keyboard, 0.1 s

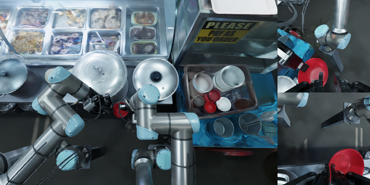R -53 813 158, -31 95 0, -95 -31 -1, 4. L -147 785 147, 55 77 -32, -77 32 -55, 26. Camera 1242, 0 95 30, 100 0 0

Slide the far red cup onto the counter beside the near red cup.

R> x4
